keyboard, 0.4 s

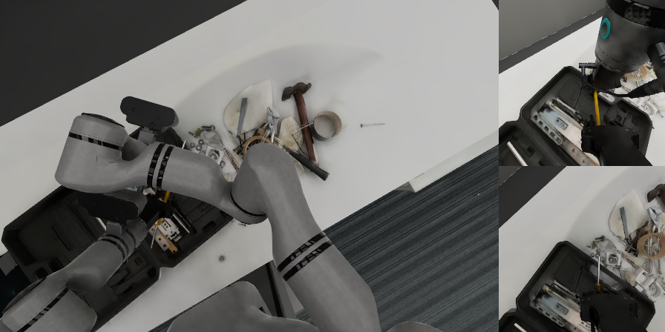R -186 604 44, 0 100 0, 97 0 -26, 9. L -207 592 -35, 10 92 38, 97 0 -26, 31. Camera 706, 1 100 8, 100 -1 0

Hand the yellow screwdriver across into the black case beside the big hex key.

R> a1 x9 L> d2 f8 w4 x2
